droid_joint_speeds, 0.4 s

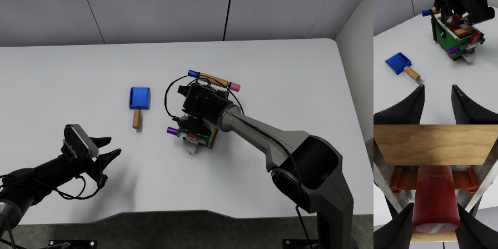R joints 42 121 -91 -38 53 -99, 418 -55 103, 47 -17 -87, 35 94 0, 44. L joints 11 71 -20 91 -44 -49, 256 193 150, 55 -64 -53, -76 -65 0, 34. Camera 9 2 853, 40 0 -92, -1 -100 -1

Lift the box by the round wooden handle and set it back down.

[0.03, -0.04, -0.02, 0.02, 0.06, -0.02, 0.56, 0.00, 0.00, 0.00, 0.00, 0.00, 0.00, 0.66]
